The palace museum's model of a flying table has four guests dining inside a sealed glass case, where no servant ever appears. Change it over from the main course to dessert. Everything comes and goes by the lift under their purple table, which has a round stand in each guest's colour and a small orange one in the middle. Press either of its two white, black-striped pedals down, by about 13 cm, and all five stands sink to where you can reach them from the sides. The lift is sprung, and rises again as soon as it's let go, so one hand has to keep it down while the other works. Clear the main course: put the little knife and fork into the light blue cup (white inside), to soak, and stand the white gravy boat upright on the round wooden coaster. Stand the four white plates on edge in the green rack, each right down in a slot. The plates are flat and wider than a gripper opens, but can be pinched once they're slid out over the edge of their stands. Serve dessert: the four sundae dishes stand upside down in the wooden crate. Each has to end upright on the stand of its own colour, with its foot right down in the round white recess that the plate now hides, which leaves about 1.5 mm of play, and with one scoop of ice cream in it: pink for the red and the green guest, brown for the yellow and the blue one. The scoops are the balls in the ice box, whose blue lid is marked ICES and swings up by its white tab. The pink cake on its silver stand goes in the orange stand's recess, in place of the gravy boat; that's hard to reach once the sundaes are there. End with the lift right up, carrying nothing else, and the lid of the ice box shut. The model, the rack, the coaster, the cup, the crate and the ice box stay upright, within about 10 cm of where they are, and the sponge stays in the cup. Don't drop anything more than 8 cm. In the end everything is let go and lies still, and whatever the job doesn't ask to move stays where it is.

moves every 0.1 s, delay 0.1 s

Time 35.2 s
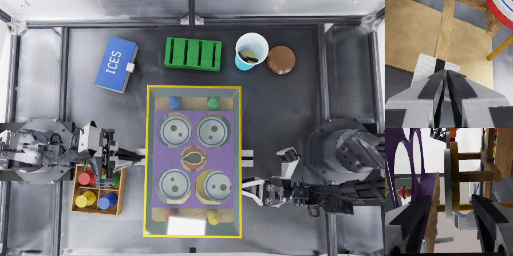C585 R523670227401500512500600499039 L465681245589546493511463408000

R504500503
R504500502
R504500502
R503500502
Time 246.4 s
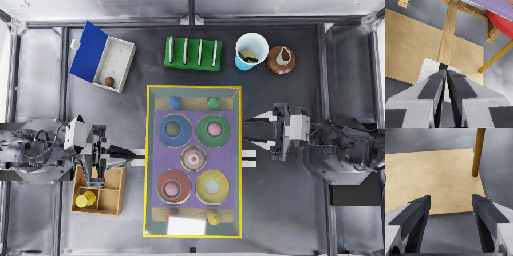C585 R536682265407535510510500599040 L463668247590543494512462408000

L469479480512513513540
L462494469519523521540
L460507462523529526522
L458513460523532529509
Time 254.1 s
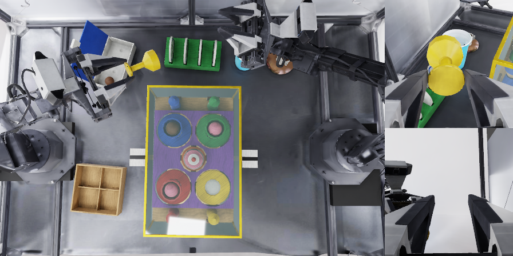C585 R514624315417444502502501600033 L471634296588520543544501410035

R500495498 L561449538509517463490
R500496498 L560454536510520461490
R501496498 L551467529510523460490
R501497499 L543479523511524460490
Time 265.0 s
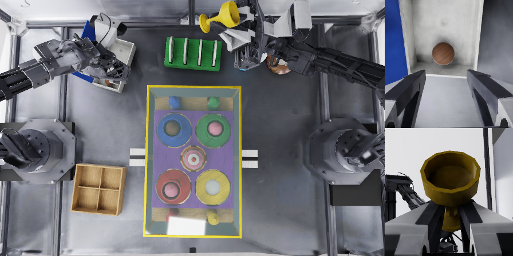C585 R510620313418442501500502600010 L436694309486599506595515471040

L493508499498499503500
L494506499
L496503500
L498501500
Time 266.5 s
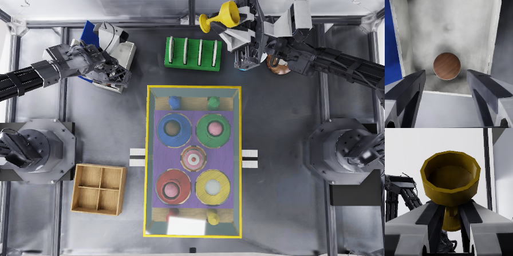C585 R510620313418442501500502600010 L433705309483598504594517471040

L498516501
L499510500
L500505500
L500501500501500500493
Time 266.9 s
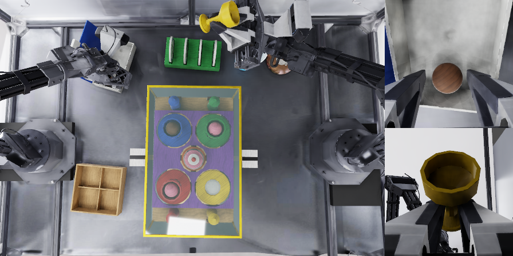C585 R510620313418442501500502600010 L433710309483599504594517471040

L500500500501500500493
L501500500500500500486
L501500499500499499486
L501499500500499499486
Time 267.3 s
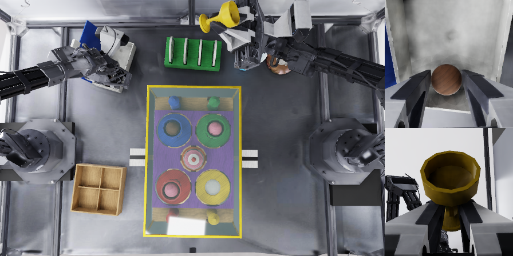C585 R510620313418442501500502600010 L432710309483598505594518471029

L501500500500500500486
L501499500500500500493
L500500500500500500493
L500500500500500500493
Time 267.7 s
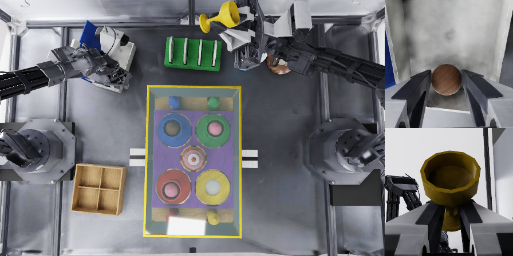C585 R510620313418442501500502600010 L432710309483598504594517471028

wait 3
R496513501500500493491 L502490499
R493526501500500485491 L504479498
R487549501500503472491 L508463498
R484564500500506463491 L512452500
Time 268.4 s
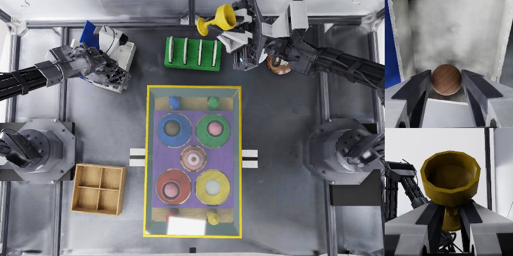C585 R508626314412452501501501600010 L432707308482598503594518472028

R483573499499509458491 L519440500508505494490
R483576500498511457491 L525431501514508491490
R484573499496510459491 L533440502525515483490
R486569498495508462491 L536454504532519476490
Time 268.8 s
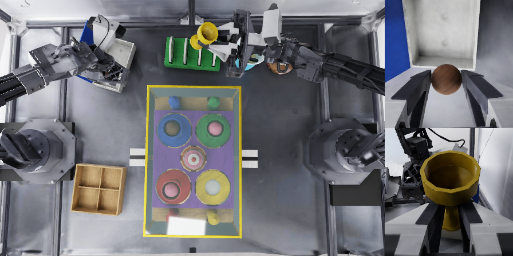C585 R503650316401500513513501599010 L438688307489598514594515469028

R490551499496505471491 L536465507535523472490
R491533501498503480491 L534468509535524471490
R492518501499501489491 L536466509533526470490
R493510500500500495491 L537463507531528470490
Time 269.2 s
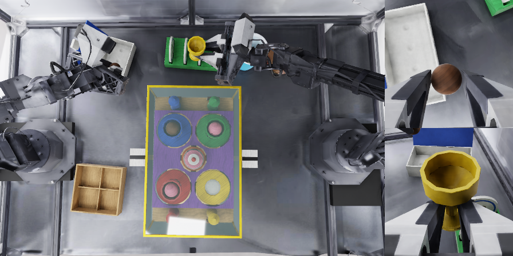C585 R501666315407533519520501598010 L449675310529582549586500449028

R495505499 L540460502527533471490
R495504499 L541458499525536472490
R495503499 L541454497520539474490
R495503499 L542455493517544479490
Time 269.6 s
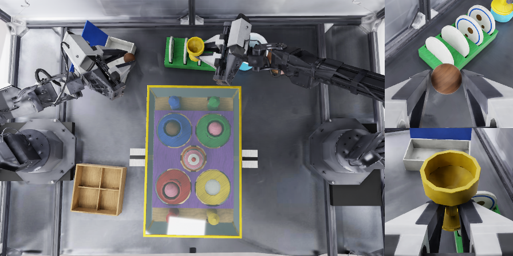C585 R500668316408535519521500598010 L463661311572547551561494421028

R497502498 L544466494513542487490
R498501499 L545473499508534491490
L540484502504519496490
L535490505502509498490
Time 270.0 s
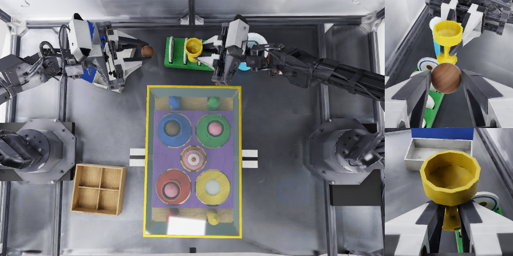C585 R500668315408535519520500598010 L477651310594528519521498402028

L522494503502503498490
L513494501
L506494502
L504494502
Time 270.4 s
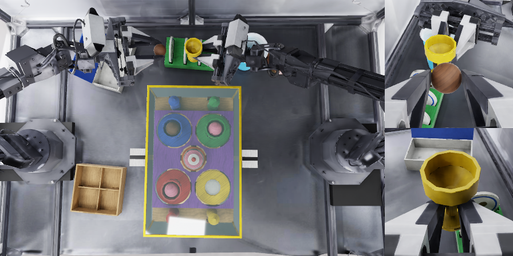C585 R499668315408535519520500598010 L483651311595527515516498401028

L504494502
L504494502
L503495501
L502497499
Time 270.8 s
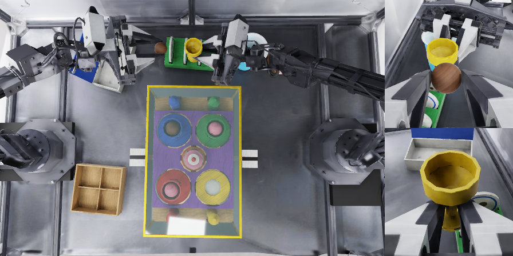C585 R499668315408535519520500598010 L484650311595526515516499401028

L501498499
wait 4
L510499503
L520499506
L529500508
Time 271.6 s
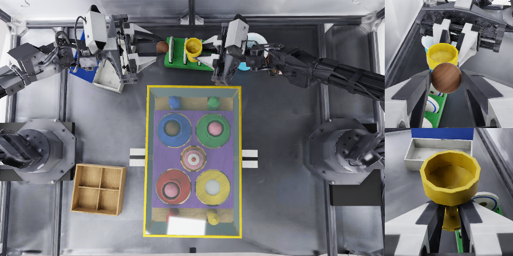C585 R499668315408535519520500598010 L486649312595526515516499401028

L532500508
L530501508
L527502507
L523505506
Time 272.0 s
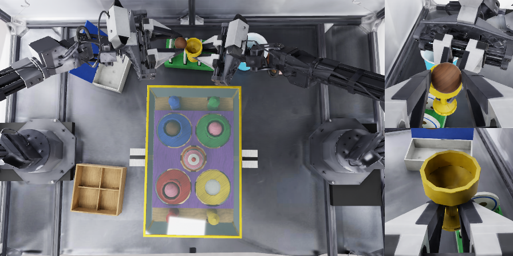C585 R499668315408535519520500598010 L497649314595526515515500401028

L519507505
L512511502
L506512501
L502508501
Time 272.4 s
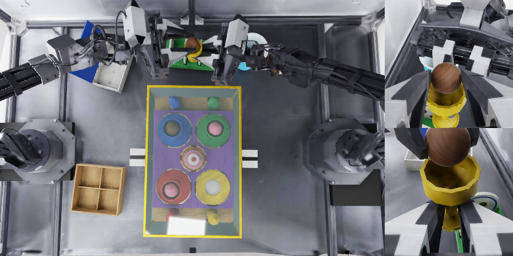C585 R499668315408535519520500598010 L503652315595526515515500401028

L500503501
hold
hold
hold
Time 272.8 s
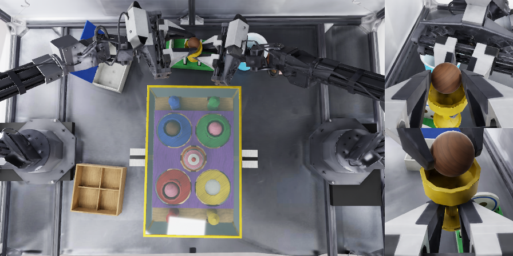C585 R499668315408535519520500598010 L504654316595526515516500401028

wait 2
L499500500499500501514
L499500500499500501511
L499499500500500500507
hold
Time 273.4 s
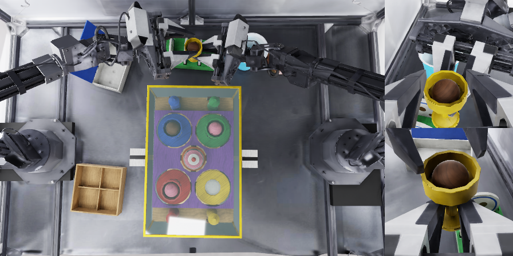C585 R499668315408535519520500598010 L503654315595527515515499401038

hold
hold
L493494498
L485489497
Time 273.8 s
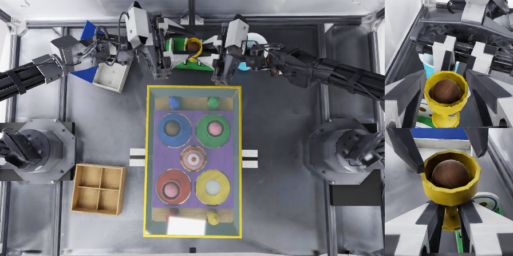C585 R499668315408535519520500598010 L503654315595526515515499401038

L467487494
L451491493
L440498484501493501493
L436503474501488503493
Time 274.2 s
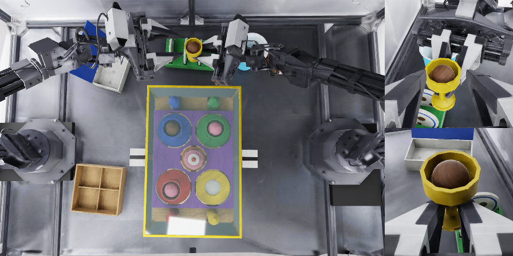C585 R499668315408535519520500598010 L492650313595526516516500401037

L444508455499487503486
L451513444497487503486
R513501502500505500491 L466517431492493501486
R526501505500510500491 L476517426487498500487
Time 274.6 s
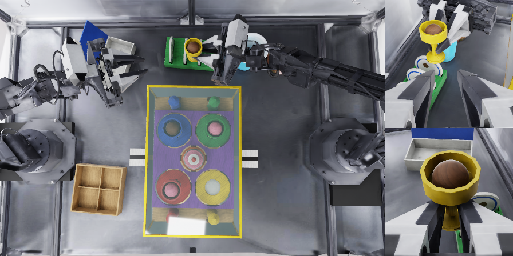C585 R500668316408535519521500598010 L472650298592527530531500405019

R550500500500517499491 L487519424482504501489
R566497495499523500491 L494518422479509502492
R569494479498521500491 L497519423479513505495
R565494464497516500491 L497520423479515507500
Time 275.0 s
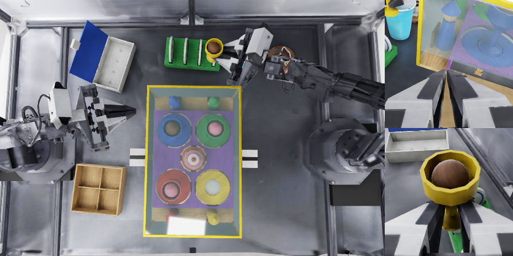C585 R516668315414535537539499592010 L467653271593531518525481405000

R550493446498506500491 L497524434483514508500
R539494436498499499491 L496527446487513508500
R527495430498492499491 L497535470493507507500
R520497427498487499491 L498541486497503506500
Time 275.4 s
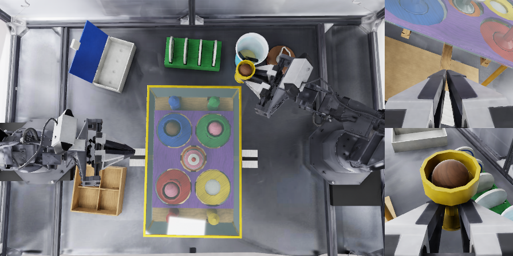C585 R532662296416534542545500589010 L466658248593537495510463408000

R514498426498482498491 L500546496499501506500
R509503451498487498491 L499537499499498505500
R507503452500486497491 L499538500499497505500
R507502444500482497491 L499548499499498507500
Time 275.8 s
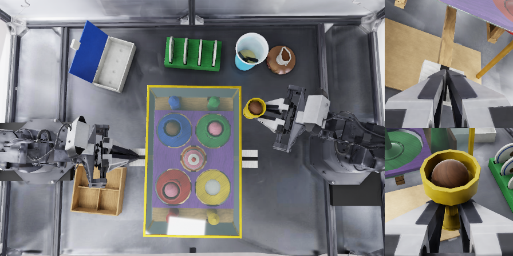C585 R535659274409533526529502596010 L466668247591540493510463408000

R507500426500475497491 L498562499499499509500
R506503427501475497491 L495570500501501511500
R506505432501476498491 L493573499501501512500
R501514433501478498491 L492562500501501511500
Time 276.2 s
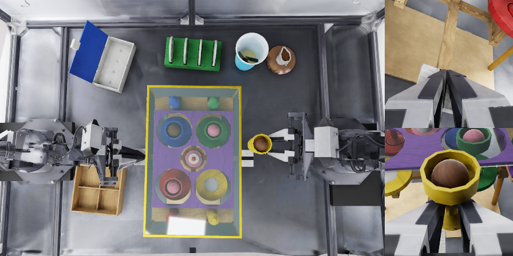C585 R537655250405533500501502600010 L468683246590543494512462408000

R497522431502479497491 L491552500501501510500
R489543451502490497491 L490535500501501508500
R482558472500502496491 L490522500500501506500
R472558495500510496491 L490515500500500506500
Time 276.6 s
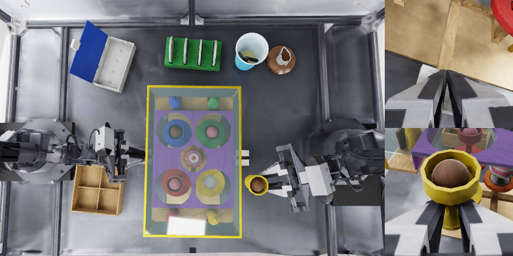C585 R534662229408532480479501598010 L468696246587549494514464408000

R466550504502510497491 L490513500500500505500
R459532503502505499491 L491513500500500505500
R453518498 L491512500501501505500
R460511498 L492510500501501504500
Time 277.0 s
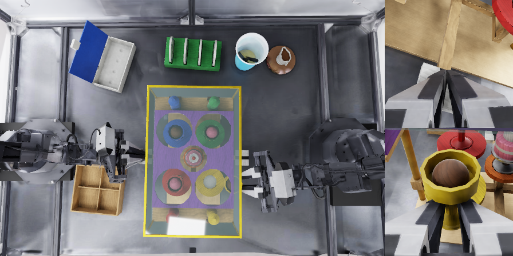C585 R521676228407535489489502599010 L467697246586550494515464408000

R471510498 L494507500
R481510498 L496504500
R486512499 L498502500
R491508500
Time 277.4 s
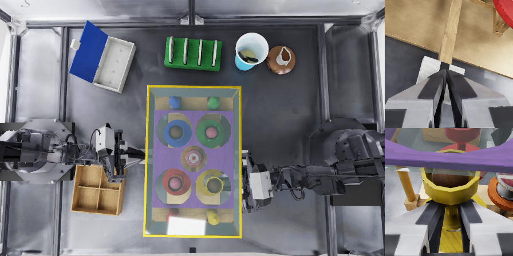C585 R511679227407535489489501599010 L465699246585553494515465408000

R496505501
R499503502
R500503502
R500503502
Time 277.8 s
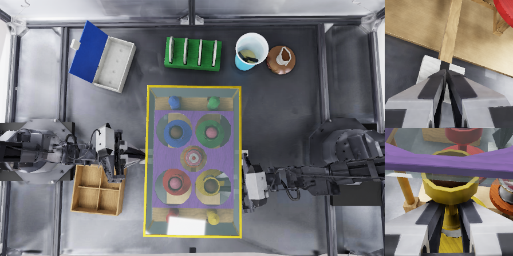C585 R510680227407535489489501599010 L465699246585553494516465408000

R500503501
R500502501
hold
hold
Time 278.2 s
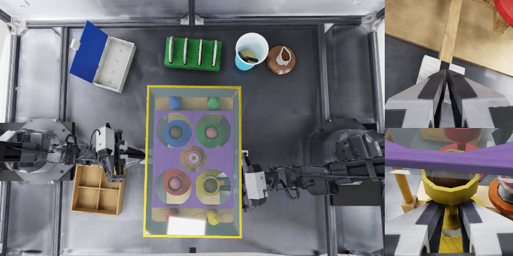C585 R510681228407535489489500599010 L465699246585553494515465408000

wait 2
R501503500
R501506500
R502507500
R502507500
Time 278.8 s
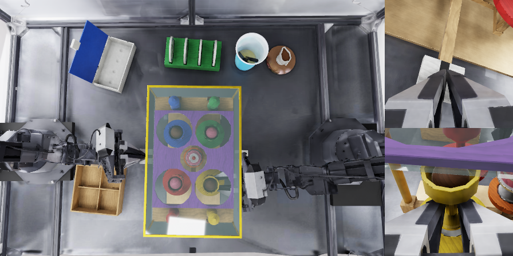C585 R510682228407535489489500599010 L465699246585553494515465408000

R503507500
R503506501
R503507501
R504507501
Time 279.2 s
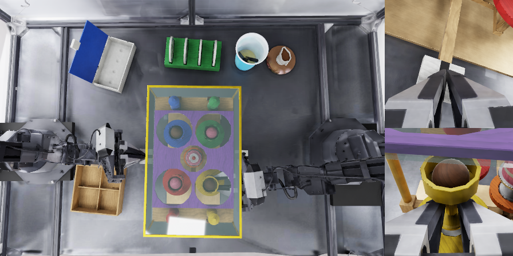C585 R509683228407534489489500599010 L465699246585553494515465408000

R503506501
R504505501
R504505501
R504504500
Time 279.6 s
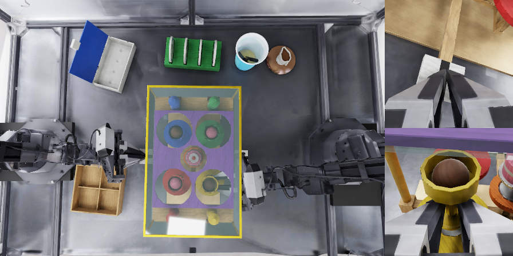C585 R509683228406534489489500599010 L465700246584553494516465408000

R504504501
R504504501
R503503501
R502503501 L502498500
L502498500
hold
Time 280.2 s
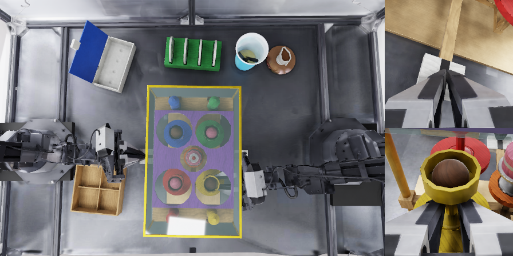C585 R510684228407535489489500599010 L465700246584554494516465408000

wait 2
R500499500500501500531
R500499500500500500531
R499499499500500500523
R499499499500500500505
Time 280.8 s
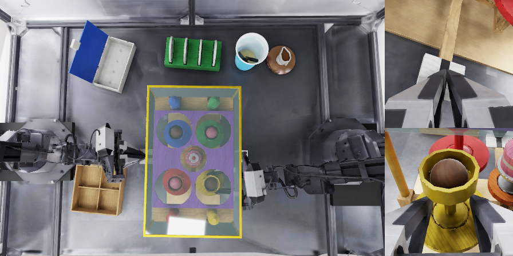C585 R510685228407536490489501599038 L465700246584554494516465408000

R500498499
R499498499
hold
R499498499
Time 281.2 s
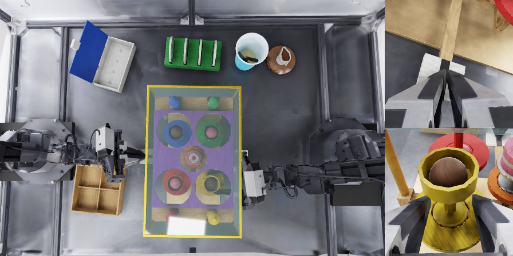C585 R510685228407536490490501599040 L465700246584554494516465408000

R499498499
R499498499
R499498499
R508497500
R517496501
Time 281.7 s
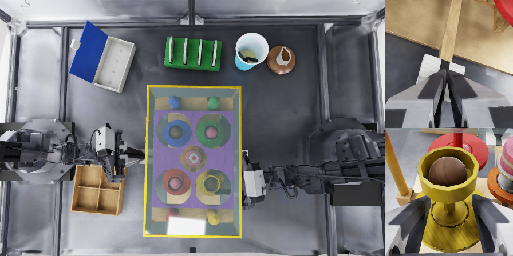C585 R510685228407536490490501599040 L465700246584553494515465408000

R527497503
R532499505
R541498497501498499500
R549496489501496499500
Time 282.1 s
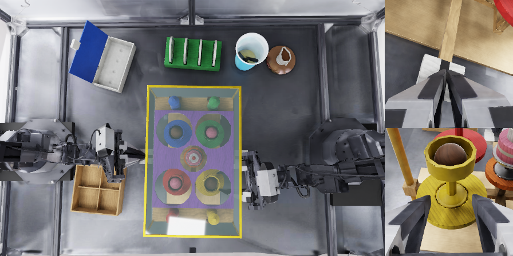C585 R519683229407535490489501599040 L465700246584553494515465408000

R545496469500491498500 L500488500500499498500
R537498456500489496500 L500475500499499497500
R526501460501491496500 L500463499500500495500
R519503471501493496500 L500458498500501495500
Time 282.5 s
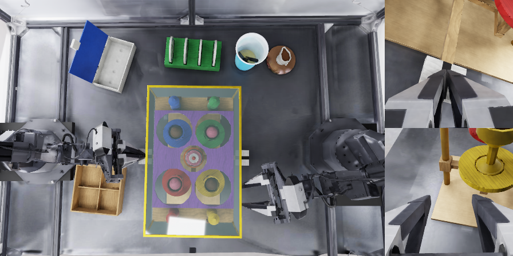C585 R532680217409536480478500598040 L465694247586551495516464408000

R509503487500497498500 L500455498500501495500
R503503497 L501454497500501495500
R500502500 L501460498500501496500
R500502501 L501465497500501496500
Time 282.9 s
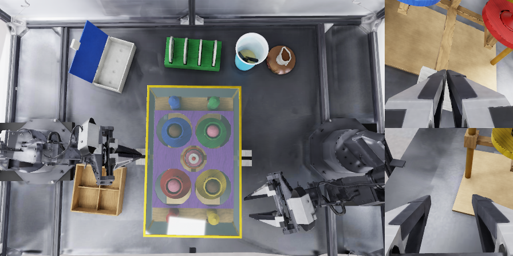C585 R536680211410537476474500596040 L465679247589545495514463408000

R500502501 L501472497500501497500
R500502501 L502477497
R500502501 L501479496500502499500
R500502501 L499479497
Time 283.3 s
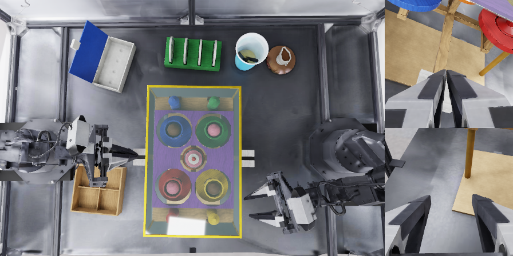C585 R536680211410537476474500597040 L464669247590542495513462409000

R500503500 L489474505504500501540
R500503500 L479469513507498504540
L475480538516495514534
L476493559525492524514
